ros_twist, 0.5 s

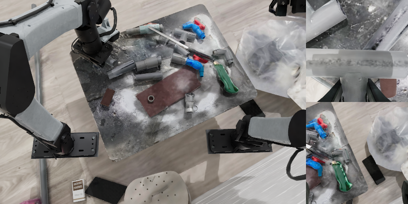R 271 -335 323, 47 -2 -88, -2 -100 1, 98. L 262 176 86, -6 2 -100, -52 -85 1, 26. Camera -90 15 731, 31 -3 -95, -3 -100 2

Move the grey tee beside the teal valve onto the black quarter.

right_twist: {linear: {x: 0.000, y: 0.000, z: 0.000}, angular: {x: 0.00, y: 0.00, z: 0.00}}
right_gripper: {position: 0.098}
left_twist: {linear: {x: -0.054, y: 0.065, z: -0.103}, angular: {x: -0.02, y: 0.00, z: -0.56}}
left_gripper: {position: 0.000}
